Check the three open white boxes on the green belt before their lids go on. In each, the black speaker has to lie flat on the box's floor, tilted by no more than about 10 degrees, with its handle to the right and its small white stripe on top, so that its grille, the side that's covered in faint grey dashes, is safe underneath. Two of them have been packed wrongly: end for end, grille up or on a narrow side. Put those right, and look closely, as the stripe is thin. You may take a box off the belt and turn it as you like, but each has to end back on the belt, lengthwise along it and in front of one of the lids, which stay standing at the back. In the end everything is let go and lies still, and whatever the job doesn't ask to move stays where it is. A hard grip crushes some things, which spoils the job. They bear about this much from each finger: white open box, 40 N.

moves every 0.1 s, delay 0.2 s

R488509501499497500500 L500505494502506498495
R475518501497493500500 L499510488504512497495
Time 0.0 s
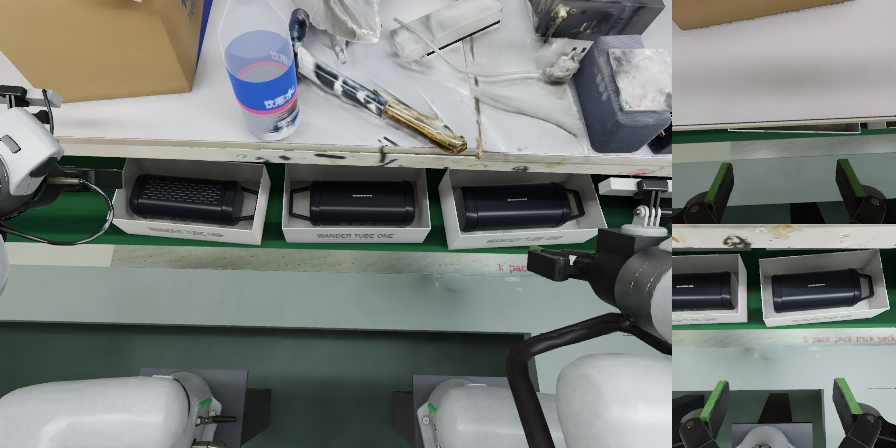C568 R583639294500587550600500500091e562631155 L404639326502588548600499497090e416599175

R471521502497492501500 L500511486505514496500
R463524502496490501500 L502513484506518495494
R460525501497489501500 L504514483508520494494
R463522501498491501500 L504512485507518495500
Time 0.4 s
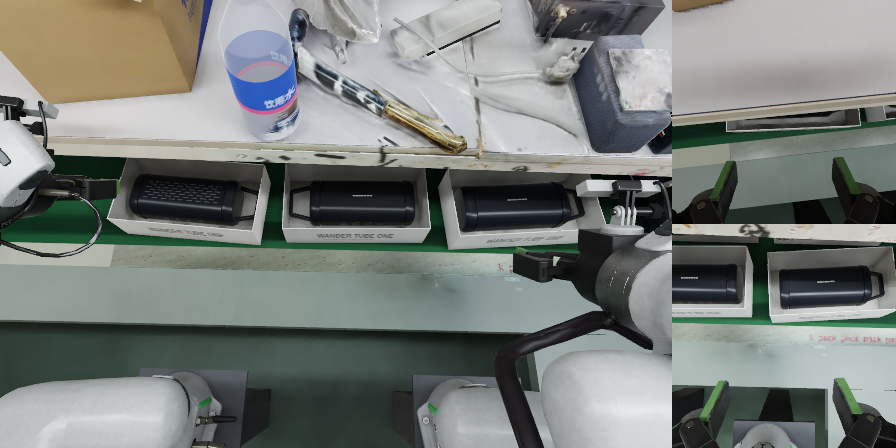C568 R577644295497588547600500506091e565631155 L402642323509587549599497487084e414602173

R461523501498491501500e514503500 L503515485508519495495
R460523502499491501500e515502500 L502517485508520495495
R464520503499492501500 L502516486507519496500
R463522503500492501500 L501518487507520496494
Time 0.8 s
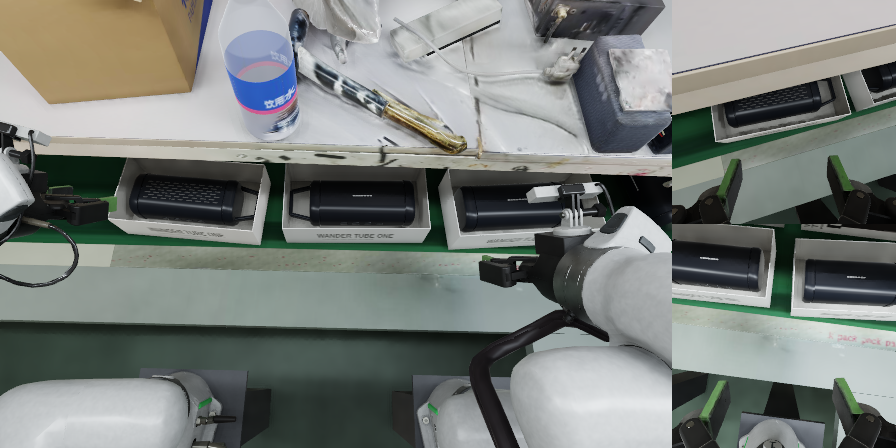C568 R566650295492590542599501516091e570631155 L401647320523583551595492470073e408608168

R460523503499491501500 L500520487507521496494
R463521503500492501500 L500518489506518497495
R461522502499492501500 L499521490506519497494
R460523503499492500500e387516502 L498523491506520497494
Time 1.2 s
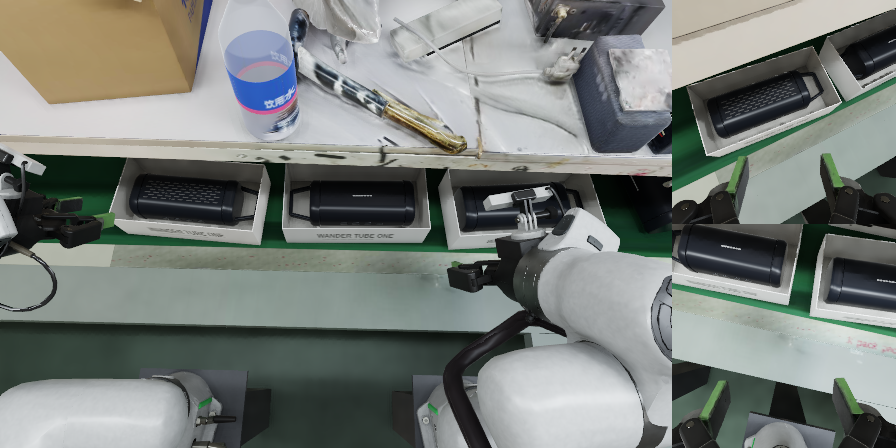C568 R556657295488591540597501525091e570631155 L400653316536578551588490453067e403613166

R472521506500494498500e384520503 L498521492505519497495
R480524508500495496500e397523507 L496524494505520497494
R478523506500493496500 L494527495505521497494
R473517501500492498500 L493526496504519497495
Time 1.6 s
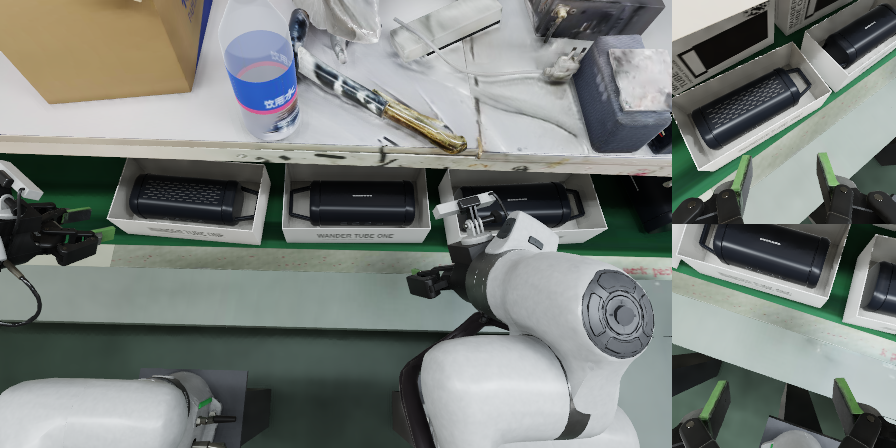C568 R543663296484592537595503532091e555632156 L399660314547574548578490438060e397616166

R464516497500490499500 L490528497503520497493
R457517496500488500500 L486531499503521498493
R460516496499489500500 L486529499502519499493
R460519499499489500500e522472502 L484532502502519499493
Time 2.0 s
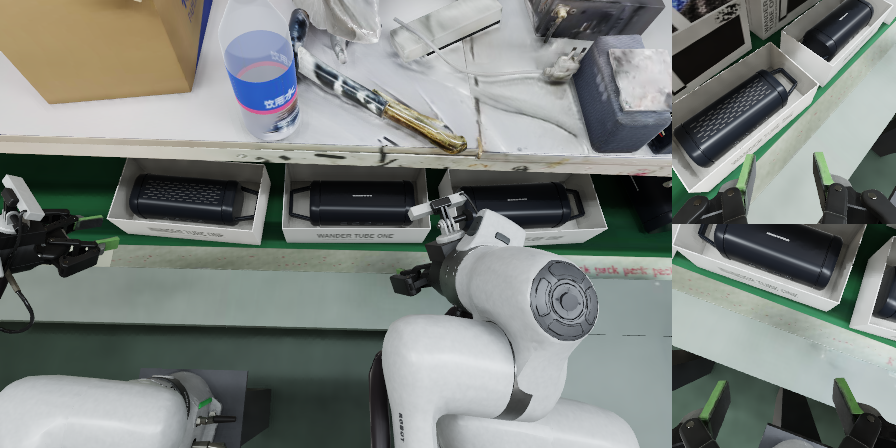C568 R535669297484592535592501539091e543634157 L398668313559569543565491425048e389617168

R459520503499489500500e518461507 L483535503502521499493e448491531
R462519504499490500500 L484532503502519499494e452494530
R459521503498489499500 L484535506502520499492
R456521504497488499500 L484537508502521499492
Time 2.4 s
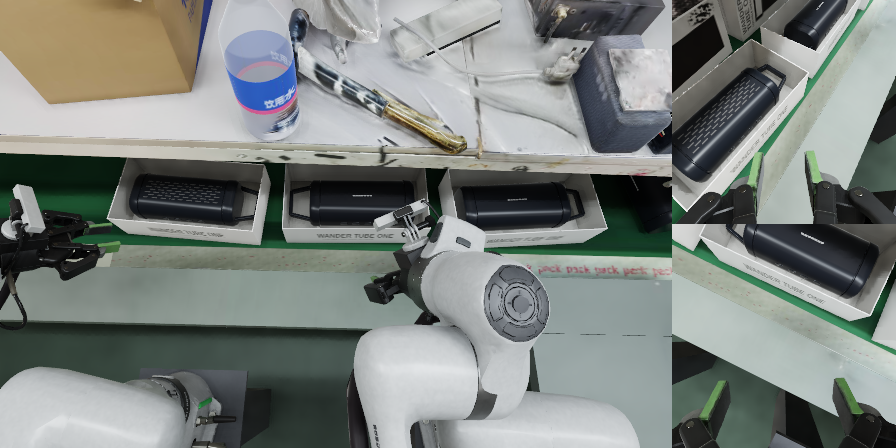C568 R525675296481592533588501548091e548631157 L395677314567565535551493414041e377615175

R459518505498489499500 L485534507502519500492
R457519505498488499500 L484536511501520500500
R454520506498488499500 L484537514502522500500
R458518506498489500500 L484533514501520500500
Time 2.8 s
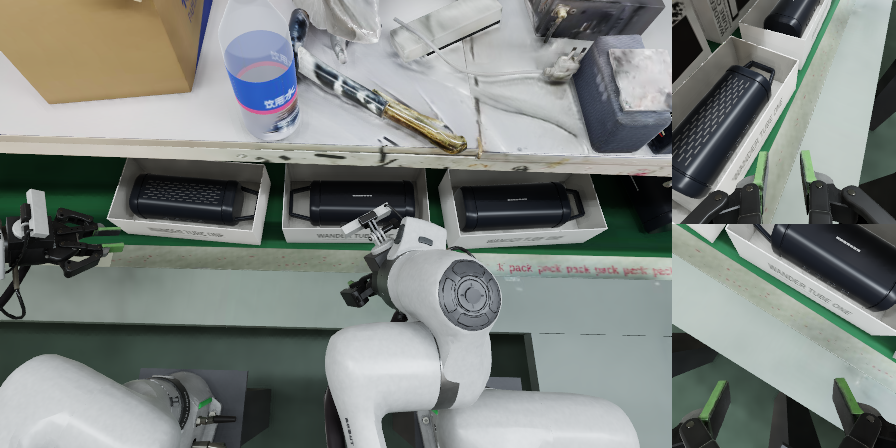C568 R515680297480593530583500556091e549622160 L393686317574562525535495407033e363616185

R456519507497488500500 L486534520501521500500
R457518508497488500500e472465529 L487533524501521500500
R459517509498488499500e470469529 L488531524501520500500
R463514510498490499500 L490526524500517500500
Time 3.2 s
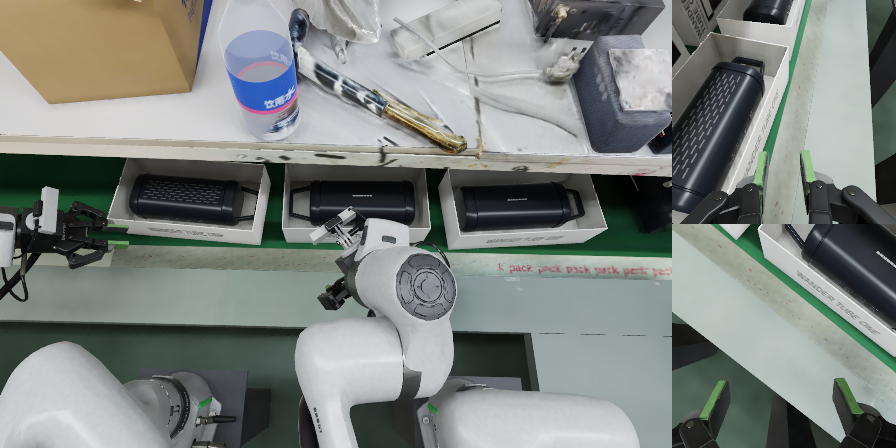C568 R504686297478594526576500565091e546613165 L391695322579560512517498402033e351618200

R468510510499491500500 L492520522500515500500
R473508509499493501500 L493515519500512499500
R477506507500494501500 L493512516501510499500
R481505507500495501500 L494510513501508499500
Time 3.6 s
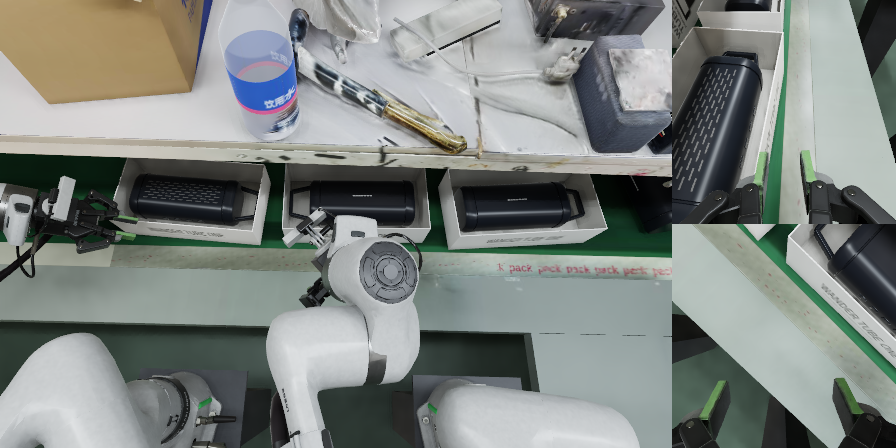C568 R496690298478595522570499572091e540607171 L390702329580561501503497400033e343620215

R483504506500495501500 L495508510501507499500
R484503506500496501500 L496507509501507498500
R485503507500496501500 L496507509501506498500
R486503507501497501500 L496508509501506498500
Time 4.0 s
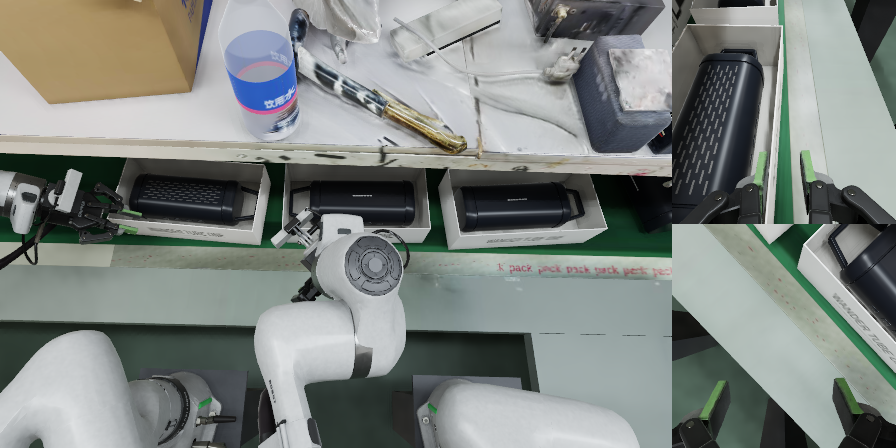C568 R492691299478595520567500575091e538605174 L390704333580560496497498400033e340622222

R487503507501497501500 L497507509500506499500
R489502507 L497506506500505499500
R492501506 L497504504500504499500
R493500506 L496503502
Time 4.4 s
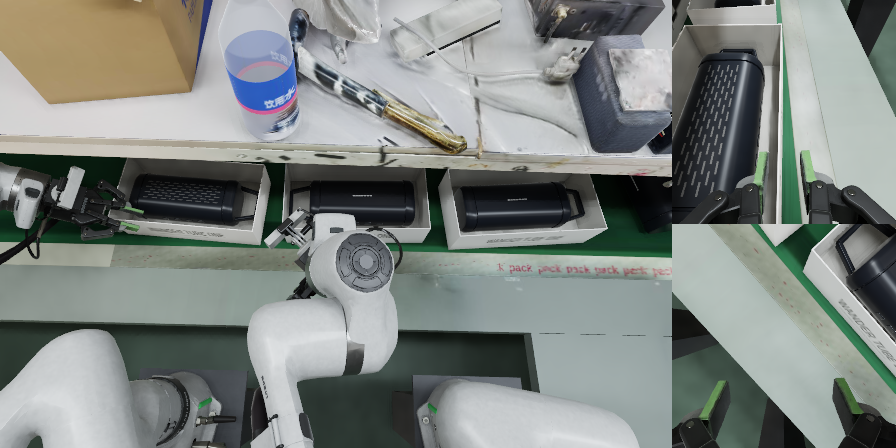C568 R490692299478596519565500576091e537603175 L390706335580560494494498400033e339624225

R494500506 L496503501
R494499506 L496503500
R494499506 L497503500
R495500505 L498502501
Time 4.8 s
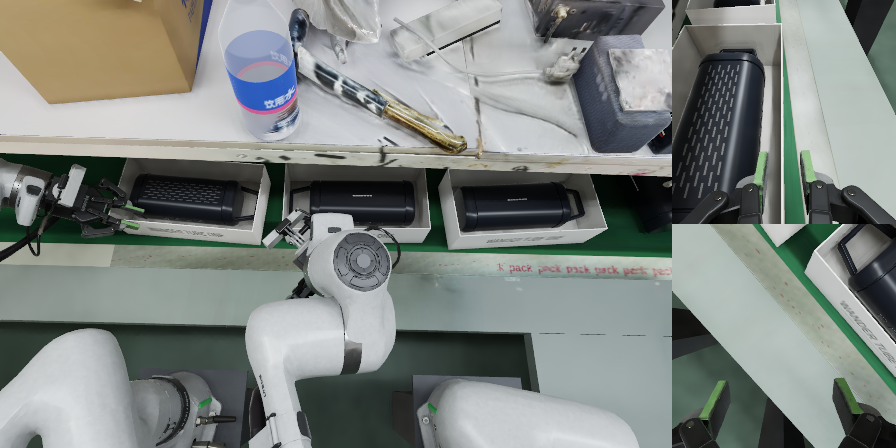C568 R489692299477595520565500576091e536603176 L390706335580560493492498400033e339624227

R497500504 L499501502
R498500502
hold
hold
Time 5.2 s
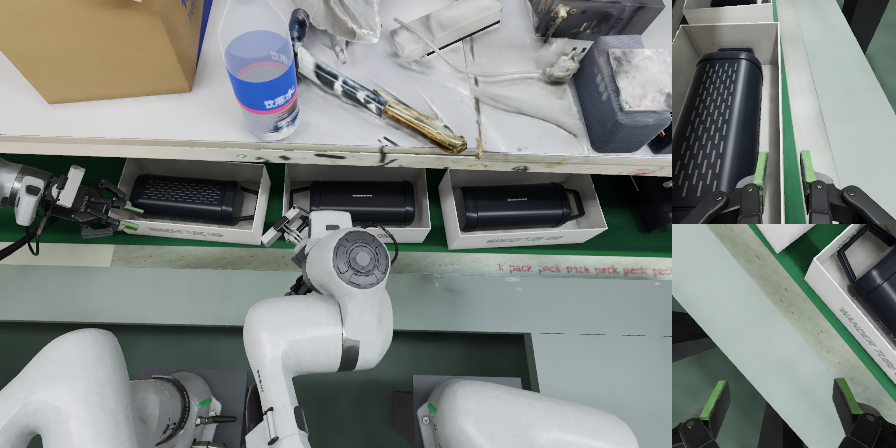C568 R488692301476595520564500577091e535602177 L389706335580559492491498400033e338626227

hold
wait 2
L503507499500500502500
L507514498500500504500
L511521499500500505500
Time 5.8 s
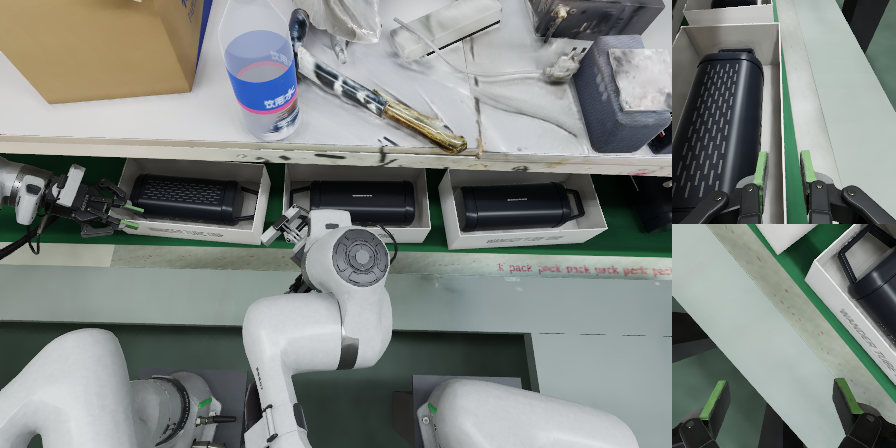C568 R488692301476595520564500577091e535602177 L389707336580559491491498400033e338626228

L515524500501499506500
L516523502501499504489
L514519503500498503489
L510512503500498502473
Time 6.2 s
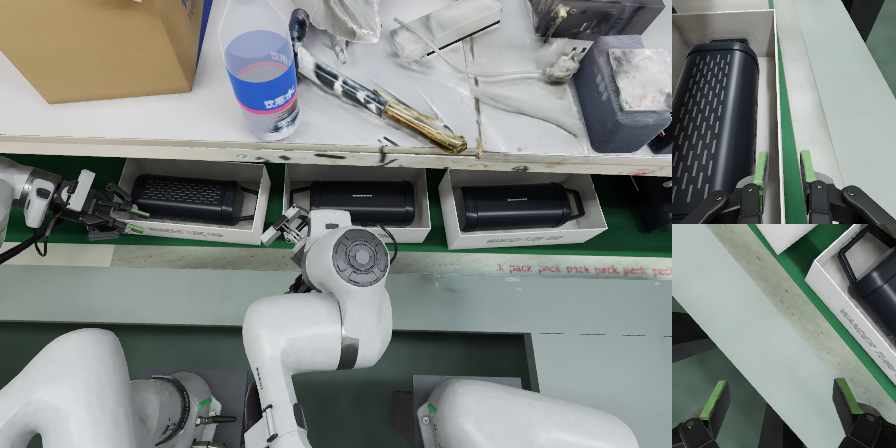C568 R488692301476595520564500577091e535602177 L391712335578562490489499401031e338627229

L506507503500497502482
L504504503500497502484
L503502502500497501494
L503502500
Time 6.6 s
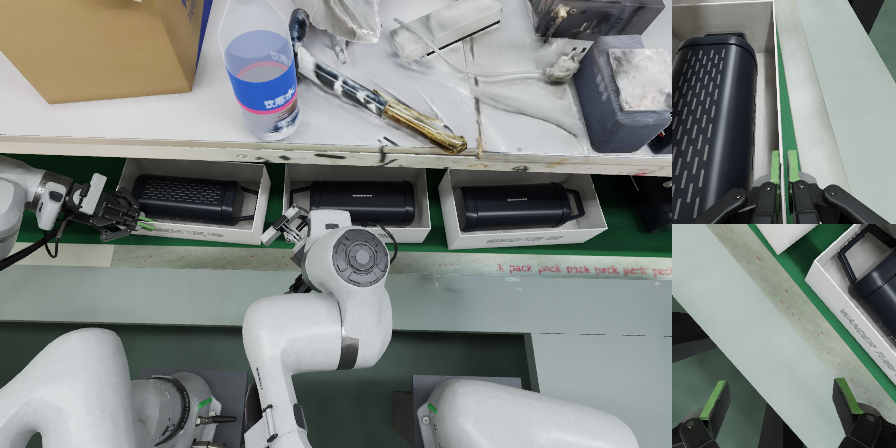C568 R488692301476595520564500577091e535602177 L393715335577563490489499401004e337627230

L503502500
L503502501
L503502500
L503502500
L503502500
L503502500
L503502500500499501490
L503502500
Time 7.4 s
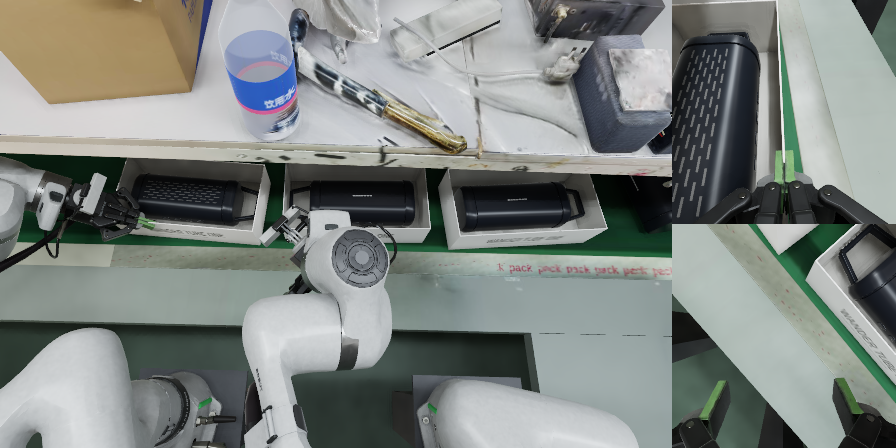C568 R488692301476595520564500577091e535602177 L393715335578563491490499401004e337627230

L503502500
L503502500
L503502500
L503502500
L503502500
L503502500
L503502500
L503492506496499502496
L503481512493499502496
L503477512490500502496
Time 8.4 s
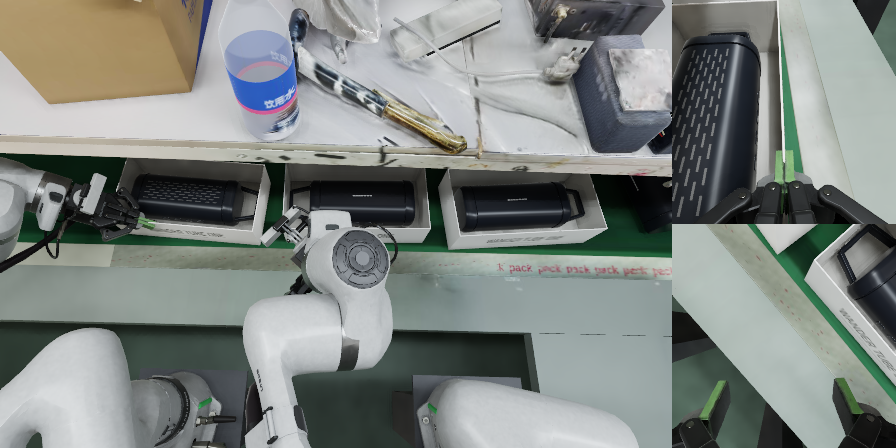C568 R488692301476595520564500577091e535602177 L393715335578563492490499400004e338627230

L503473512489500502496
R489504501499496499500 L502475500491500500496
R477507503499492499500 L502478487494500499496
R467510504499488498500 L502481470496499498496
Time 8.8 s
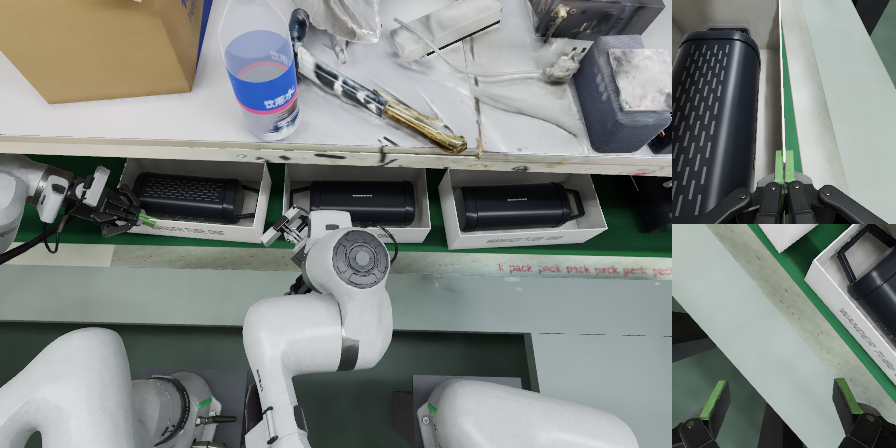C568 R488692301477595520564500577091e535602177 L394713337576564488492491401004e338625232

R461511507498486498500 L501482456497499498496
R465509509497487499500 L501482455498499498496
R464508511497487500500 L501483449
R463508512497486500500 L502484447499500499496
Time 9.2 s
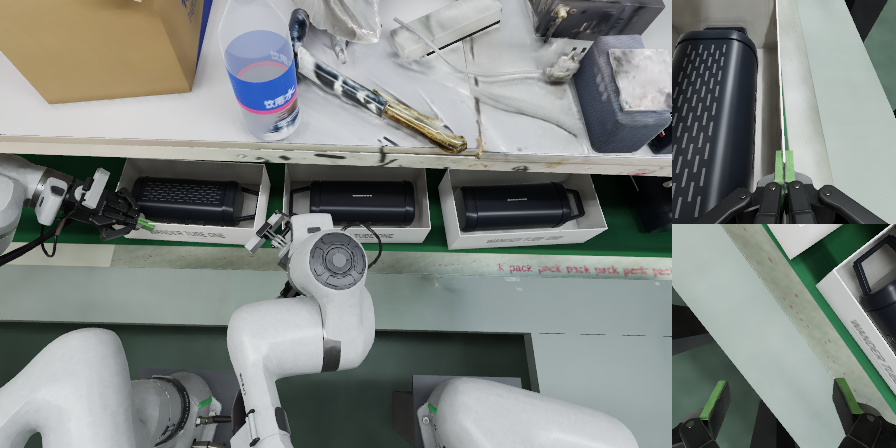C568 R481695300479596518556497583091e532602180 L394712330576564488494489401004e339623227

R466507510497487500500 L502485454e518488457
R464507510497485499500 L503486452e521488455
R463507510497484499500 L503487449500502500496
R467505509497485499500 L503487455
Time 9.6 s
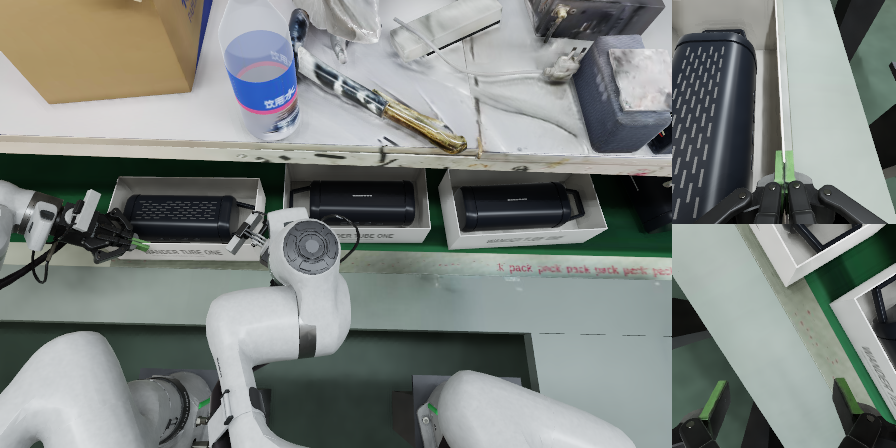C568 R473698302478597515547497588091e526599186 L394711318577563490497487401004e343621214

R466505510497484498500 L502487451
R466504511497483497500 L502488449500503499496
R468503510497484497500 L502488453500503499496
R467502510497482497500 L502491456502503499496
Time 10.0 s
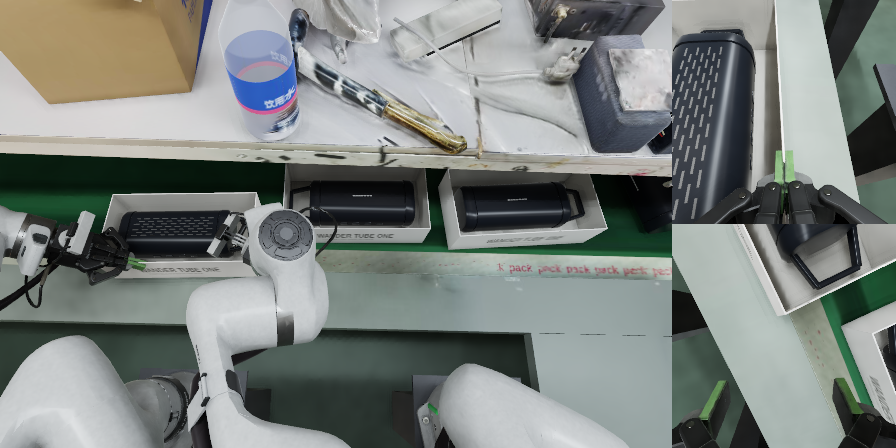C568 R466701304479597511536497593091e521598193 L394711307577563491499487401004e349619203

R468502509496482497500 L502492461503504499496
R470501507496482497500 L502493466503504499496
R475499506496485498500 L502492473503504499496
R478498505496486498500 L502494478503505499496
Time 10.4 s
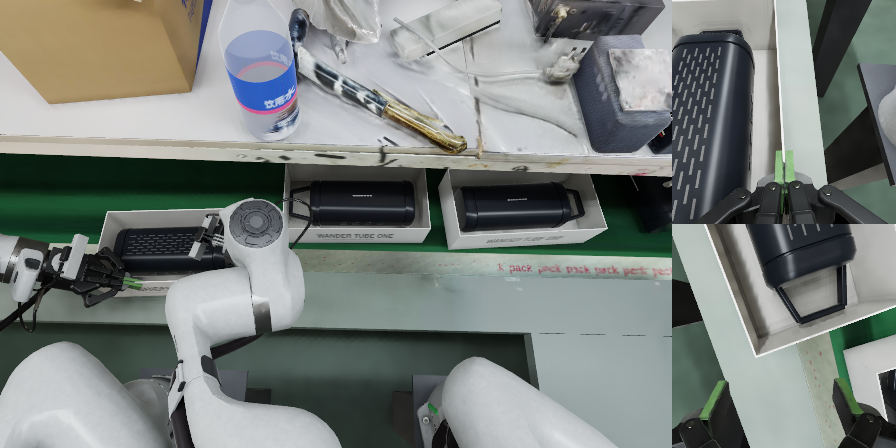C568 R458703306482598508522496597091e516599199 L394711297577563494501489401004e355618194

R481497504496487499500 L501495481504505500496
R482497504496488499500 L501497483505505500496
R484496504496489499500 L501498484505505499496
R484496504496489499500 L501498485505504499496
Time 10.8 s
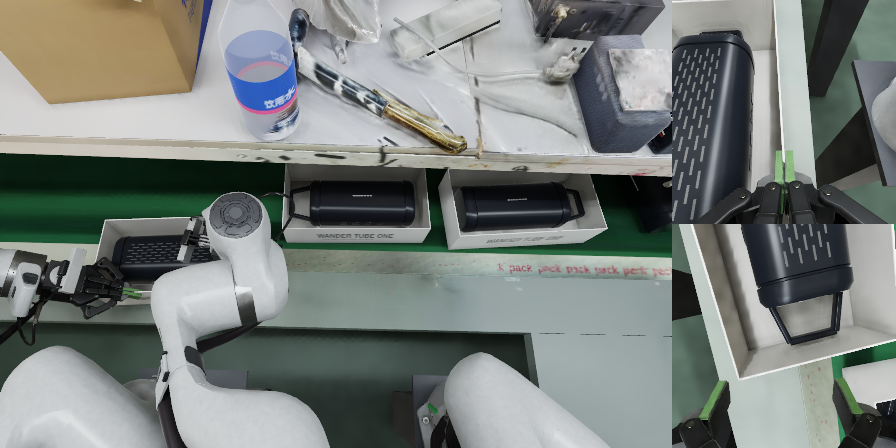C568 R454705307484599506513496599091e513599203 L394712293577564495500492400004e359618189

R484495504496489498500 L501499486506504499496
R485495504496489499500 L501500487505504499496
R488494504496492499500 L502499490504503499496
R491493504496494500500 L502498492503503498496e505507491
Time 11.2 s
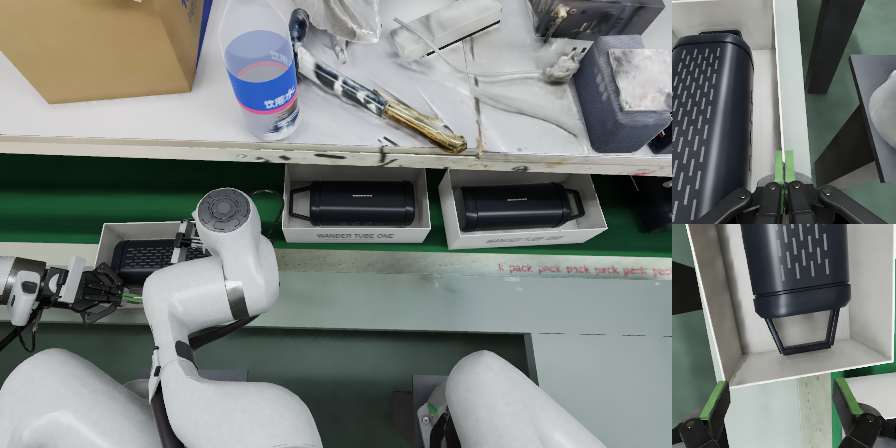C568 R451706307486599503505497600091e511600205 L394714291576564497500496400004e361618186

R493492504497495500500 L502497493502503498496e504507492
R494492503497495500500 L502496494502503498496
R494492503497496500500 L502495494502503498496
R495492503497496500500 L502495494502503498496
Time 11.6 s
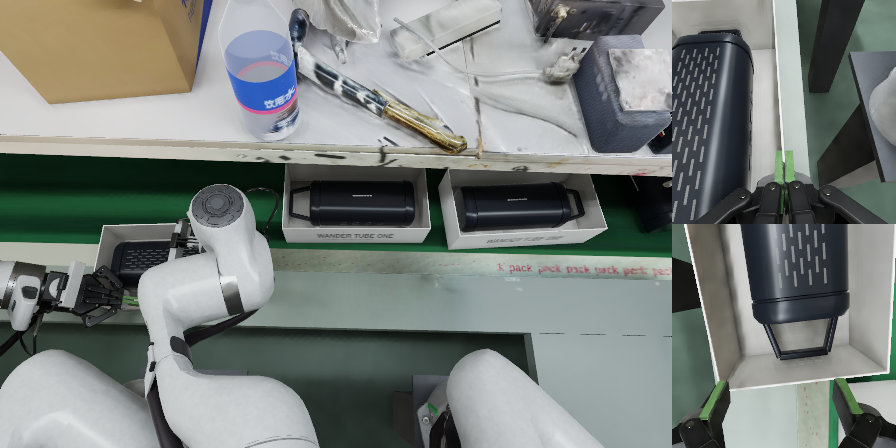C568 R450706308486599502503498600091e510600207 L394714290576565498500497400004e362618185

R495493503497497501500 L502495494502503498496
R496495502498498501500 L502495495502503498496
R498497499 L502495497
R499499497 L501495500
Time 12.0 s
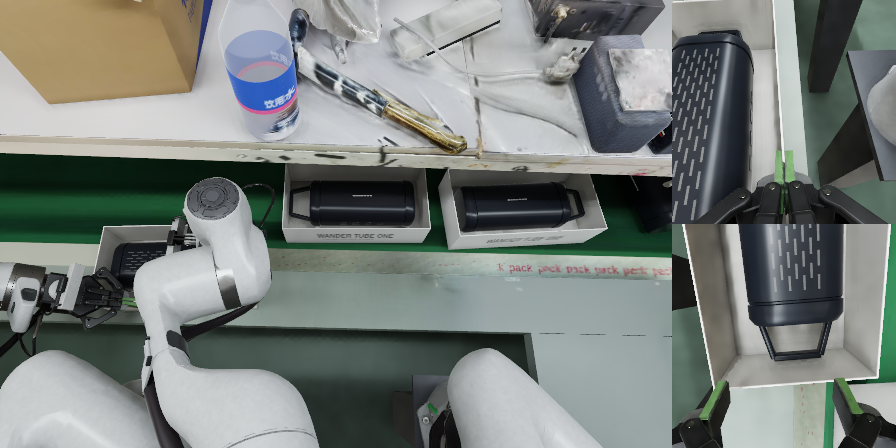C568 R449704309486599500500500600091e510599208 L394714289577564497498498400004e362619184

R500500497 L501496501
R501501498 L500497502
R501502499 L500497502
L500498502
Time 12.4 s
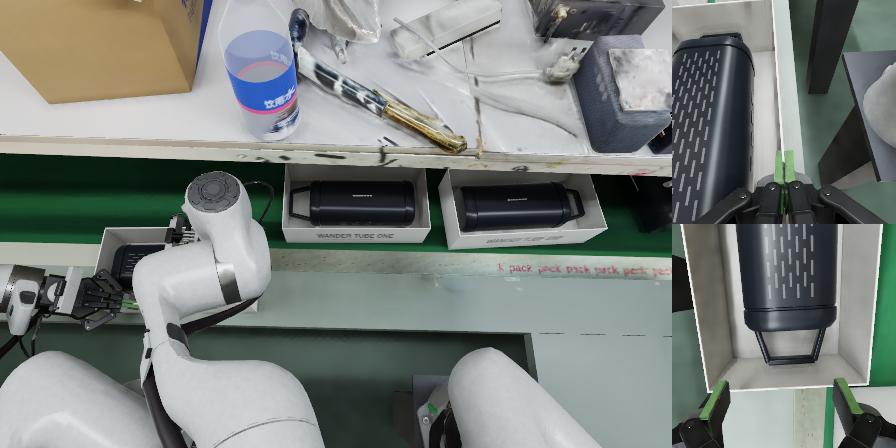C568 R448704309486599499500501600091e511598210 L394714288577563497497499400004e362620183

L499498502
L499498502
L499498502
R502500501 L499499502
R502500501 L499499502
R502500502
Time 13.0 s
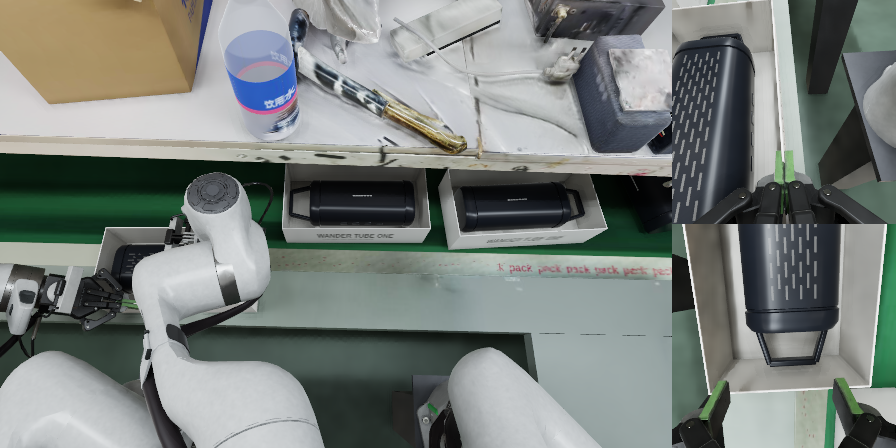C568 R448704308486599499499501600091e511598210 L394713289577563497496499400004e362620183

R502500502
R502500502
R502500502
hold
hold
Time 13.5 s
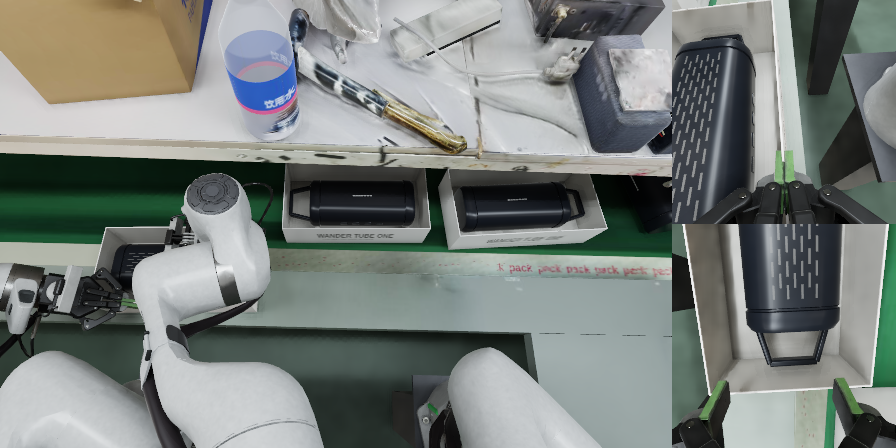C568 R448704308486599499499501600091e510598210 L394713289578563497496499400004e362620183

hold
hold
hold
hold
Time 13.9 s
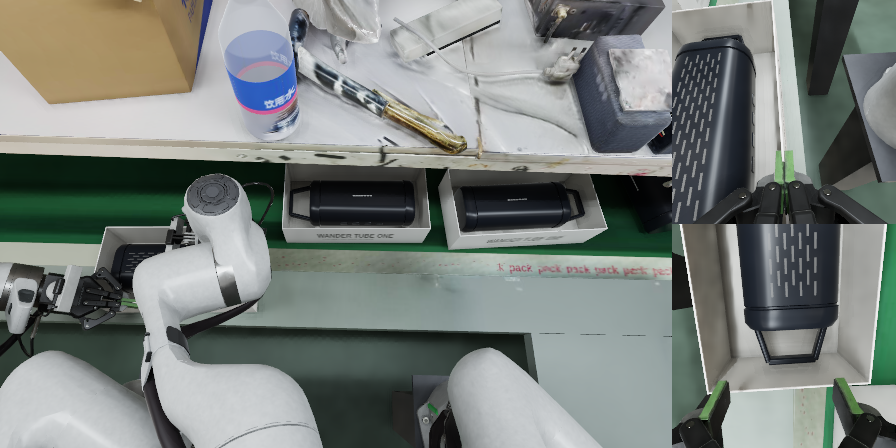C568 R449704309487599500500500600091e510599209 L394713289578563497496499400004e362620183

R496510503500500500500 L499503499
R494521506499499498500 L500505498
R492530508 L500506497
R489534511 L500508496
R488526511 L500508496
R487523510 L500508496
R486519507 L500507496
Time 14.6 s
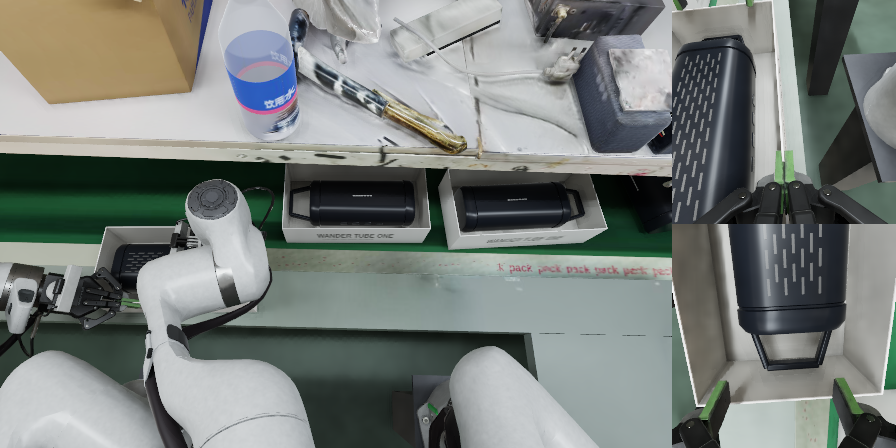C568 R449712309490599499501501600091e507602211 L394713289578563497497499400004e362620184

R486518505500498501500 L500507497
R487514505 L499507497
R488512505500497502500 L499506498
R488511505500498502500 L499504498
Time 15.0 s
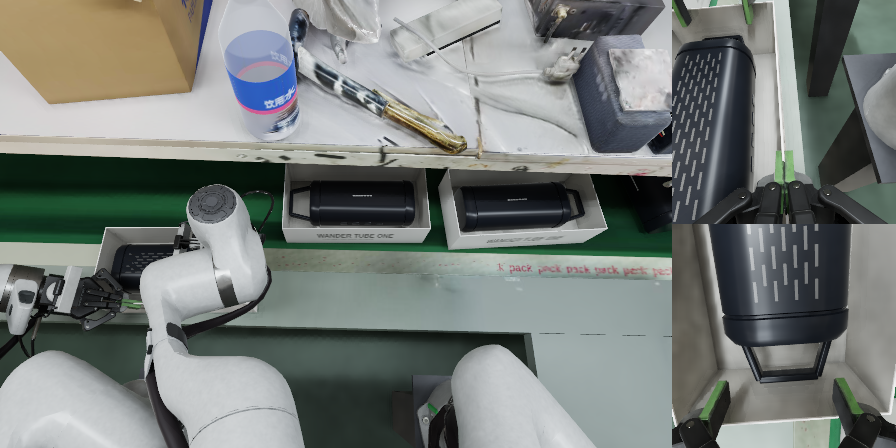C568 R449717310491600499501501600091e504605212 L394714288578562497497499400004e362620183

R488512504499498503500 L499503499
R488512504499498503500 L499502500
R488512505499497503500
R488511505499497502500
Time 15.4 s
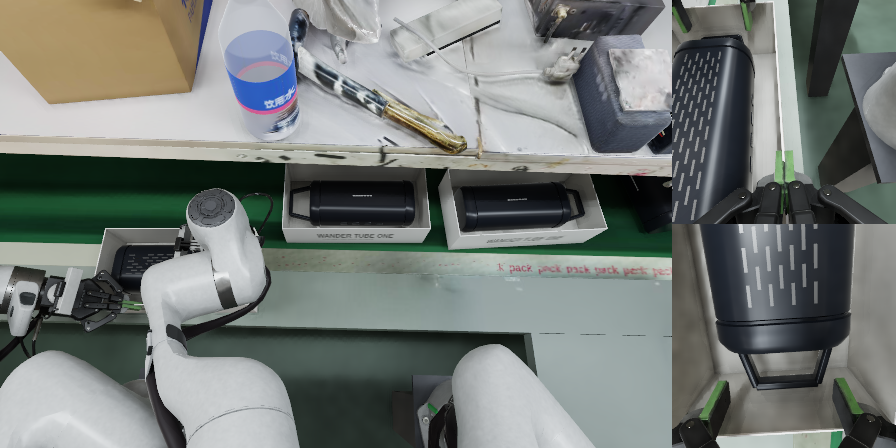C568 R448720310491600500502501600091e503607212 L394714288578562497497499400004e362621183

R488508504499497502500
R488505504500498502500
R489504503500498503500
R489503503499498503500
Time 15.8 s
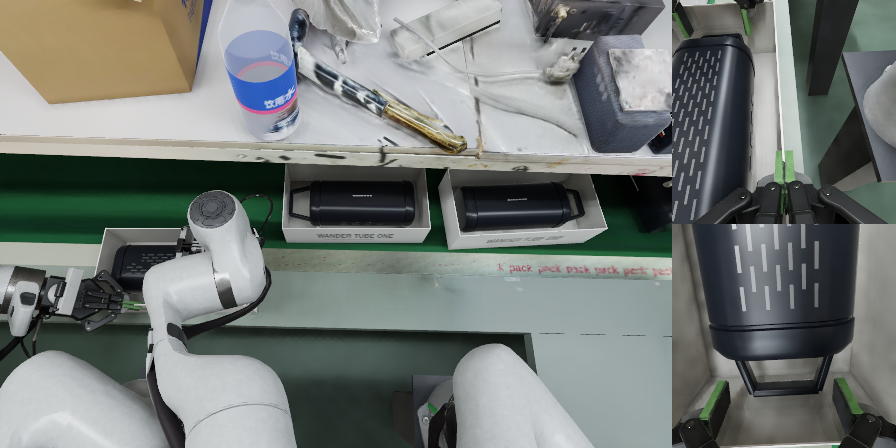C568 R448722311492600500501501600091e502608213 L394714288578563497497499400004e362620183

R490503502499498503500
R490502502499498503500
R491502503499498502500
R494501503
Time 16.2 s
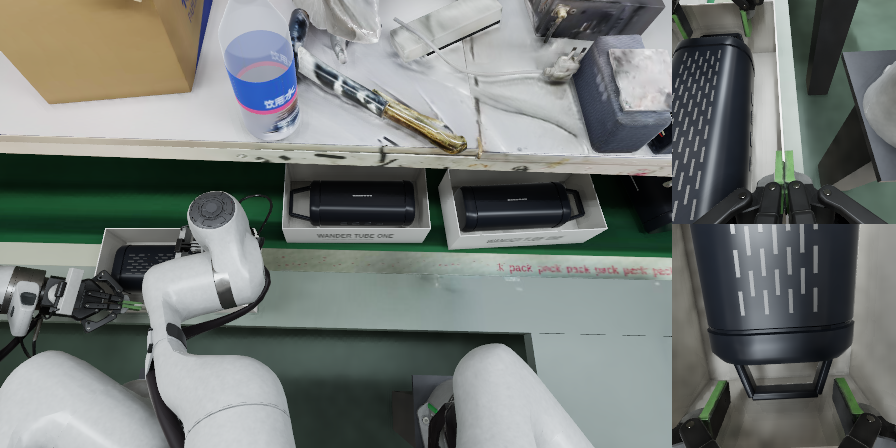C568 R447722311490600499501501600091e501609213 L394715288578563497497499400004e362620183

R496500502
hold
hold
R501500498
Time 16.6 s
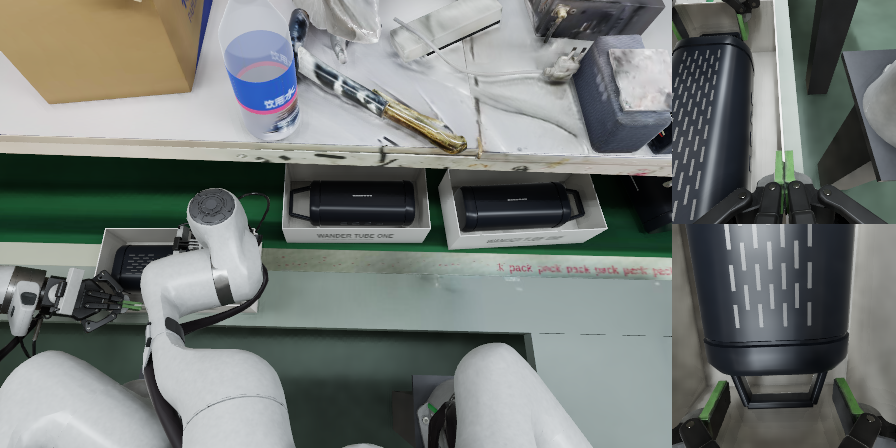C568 R445723312489599499499501600091e501609215 L394715288577563497497499400004e362620184

R501500498
R501500498
R501500498
R501500498
R501500498
R501500498
R501500498
R504503498500500497500
R507506498501501495500
R507509498501501494500
R507511499501501494500
R505510500500501495500
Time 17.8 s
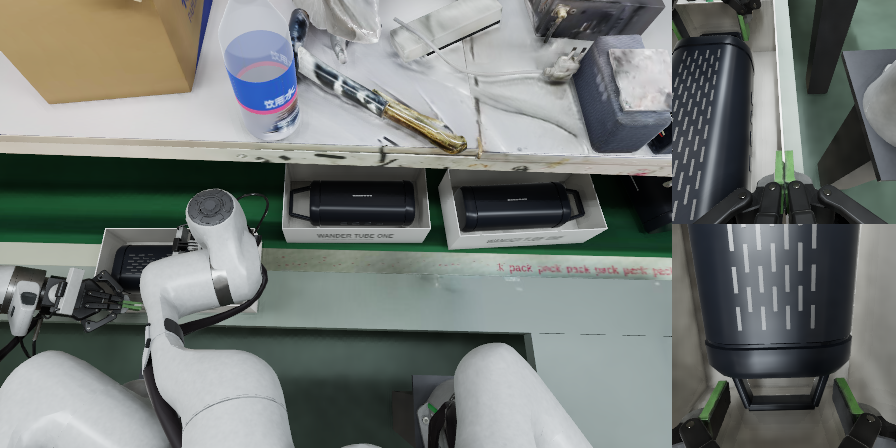C568 R445724311490600499499501600091e500610214 L394715288577563497497499400004e362620184

R502508501500501498500
R499507501500502500500
R497505502
R494504502500502503500
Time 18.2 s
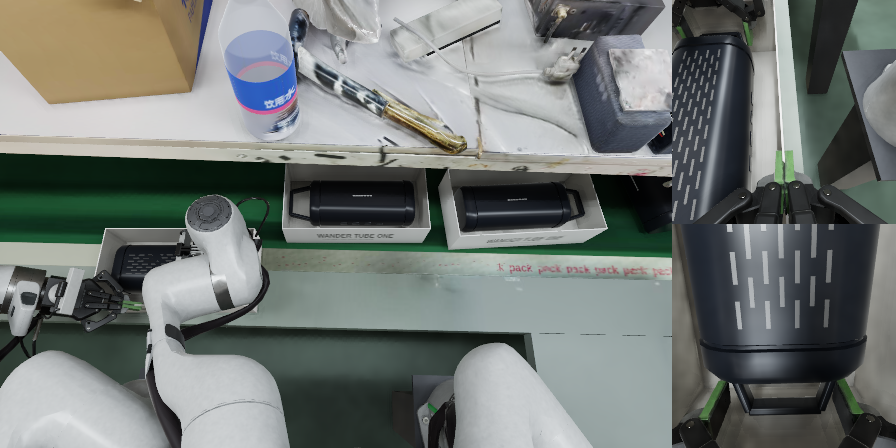C568 R447726310493600499498501600091e499612214 L394715288577563497497499400004e362620184

R491504502500502505500
R492503502500501504460
R494503502500500503460
R495502501500500502460
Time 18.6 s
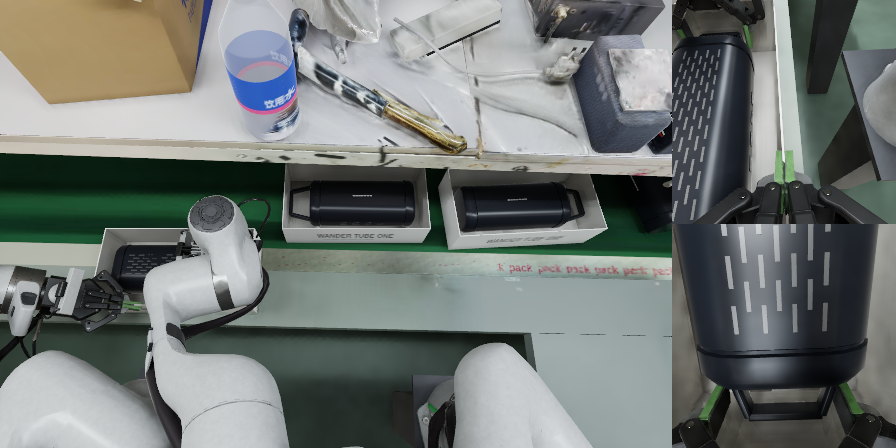C568 R445727311490600499500501600088e499612214 L394715288577563497497499400004e362620184

R495502500500500502460
R495502500500500502460
R495502500500500502460
R495502500
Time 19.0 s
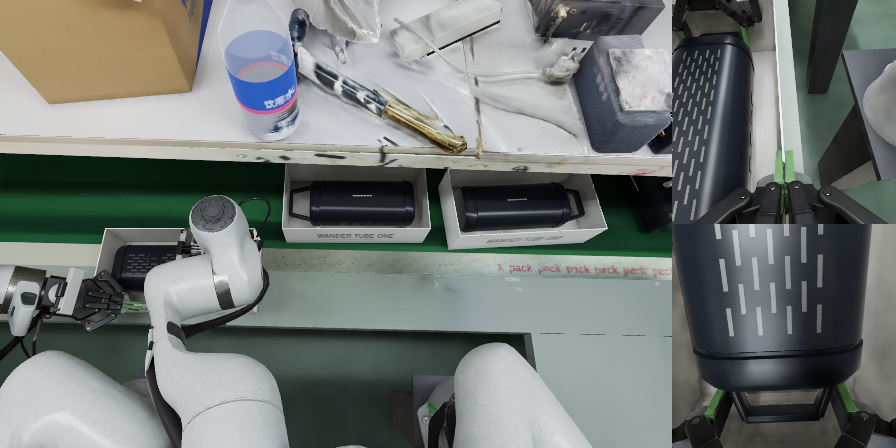C568 R445727311490600500500501600086e499612214 L394715288577563497497499400004e362620184

R495502500
R495502500
R495502500
R495502500
R495502500
R495502500
R495502500
R495502500
R496502500
R495502500
R495502500
R495502500
R496502500
R496502500
R496502500
R496502500
R497495499500500499490
R499487499500500497490
R497476499500500494490
R496466499500500492490
R496457498500500492490
R497454497500500493490
R501456497500501494490
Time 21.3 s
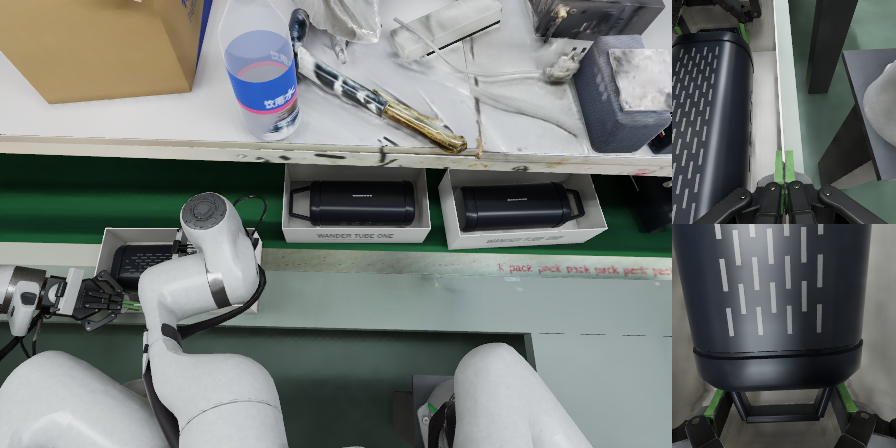C568 R445723311495600499500501600086e499611213 L394715288577563497497499400004e362620184

R506459496500501494490
R515468497500501496490
R522475497499502497490
R528483498499502498490
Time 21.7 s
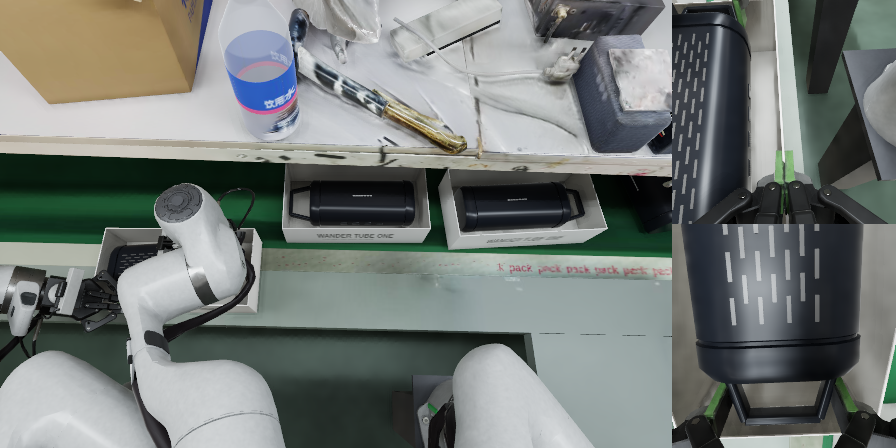C568 R443714311499600500500500600086e501610212 L394715288577563497497499400004e362620184

R531488498499502498490
R531491498
R526493499
R522495500499501500490
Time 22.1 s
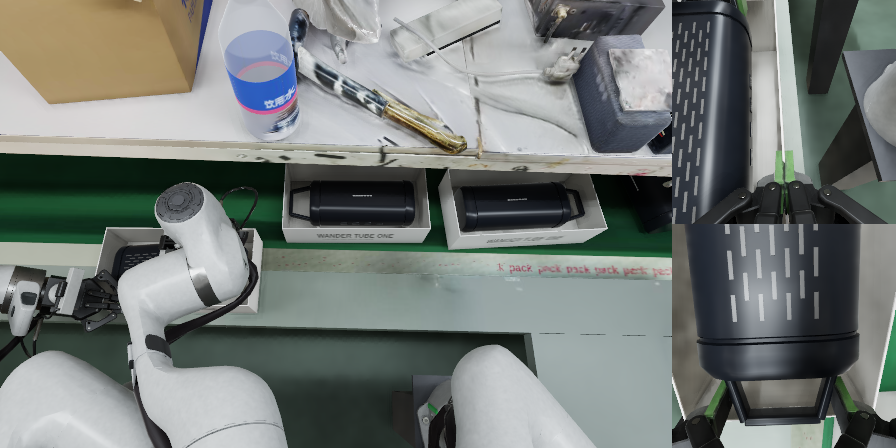C568 R447713310499600500501500600086e502609210 L394714288577563497497499400004e362620183

R519497501
R518497502
R517500502
R516502502500500501490
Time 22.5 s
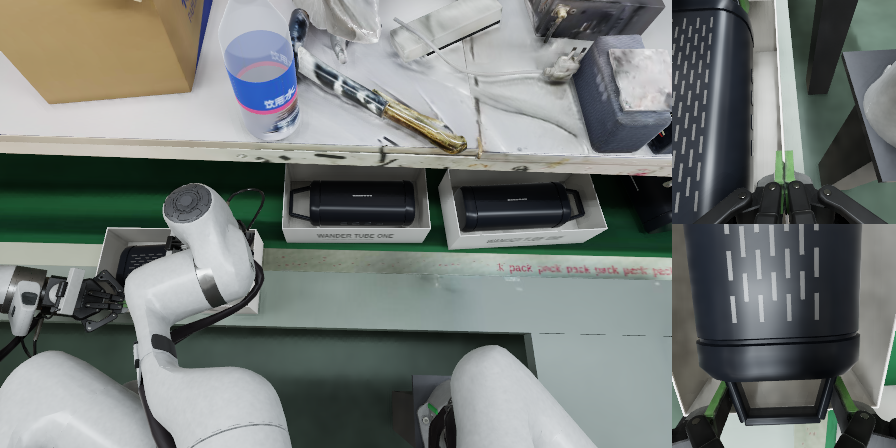C568 R449713309499600500502501600086e502608209 L394714288578563497496499400004e362620183

R516502502
R516502502
R516502502
R517502502
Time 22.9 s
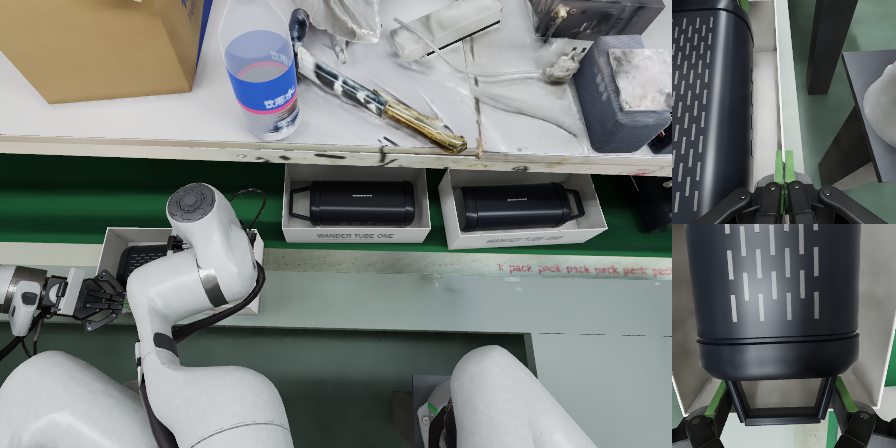C568 R449713309498600499502501600086e503608209 L395714288578563497496499400004e362620183

R517502502
R516502502 L498500500
R516502502 L498500500
R515502502 L498500500
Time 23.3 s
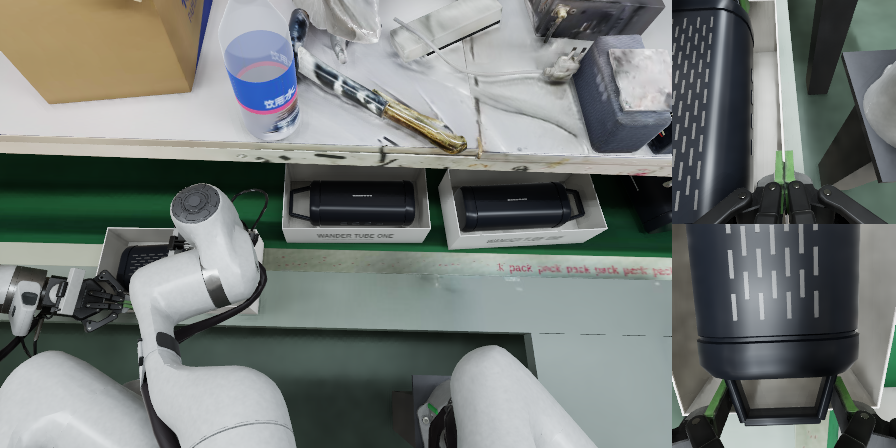C568 R449713309496600500502501600086e504607209 L395714288578563497496499400004e362620183

R514502503 L498501500
R513502503 L498501500
R513502503 L498501500
R513502503 L498501500
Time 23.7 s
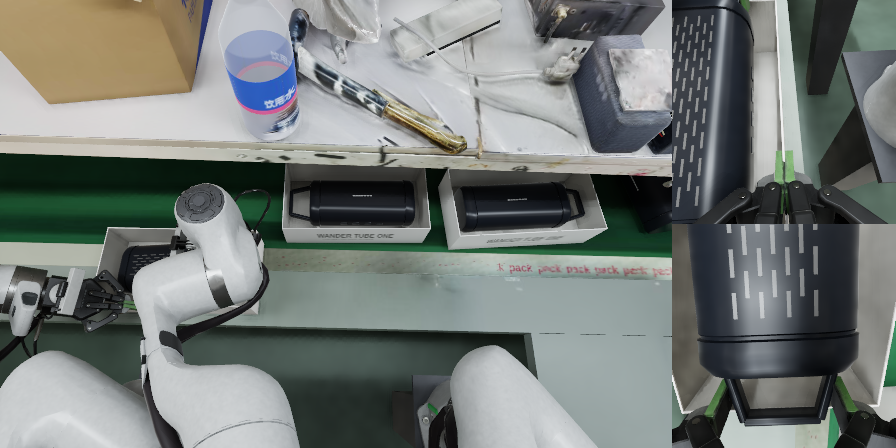C568 R450713309496600499502501600086e504606210 L395714288578563497496499400004e362620183

R513502503 L498501500
R513502503 L498501500
R513502503 L498501500
R513502503 L498501500
R513502503 L498501500
R513502503 L498501500
R513502503 L498501500
R507501502500500498490 L498501500
R502501501501500499490 L498501500
R501501501 L498501500
R501501501501500500514 L498501500
R501501501501500500505 L498501500
R501501501501500500505 L498501500
hold
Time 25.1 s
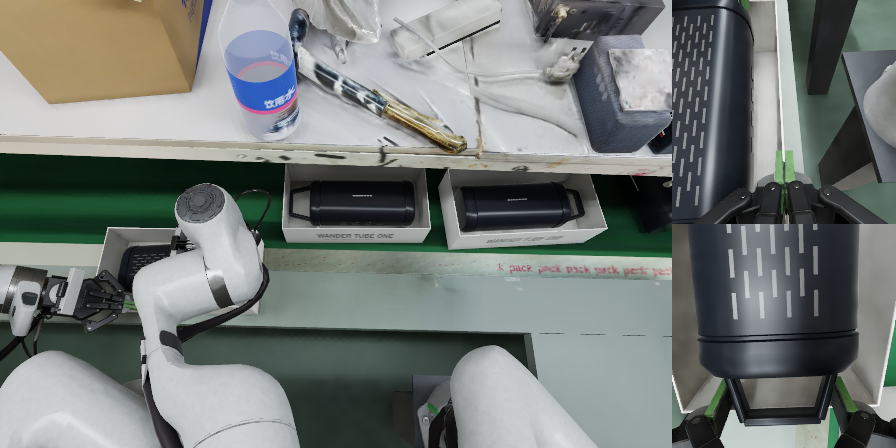C568 R450714309496600500502501600090e504606210 L395714288578563497496499400004e362620183

R494497499
R494498499
R494498499
R495498499
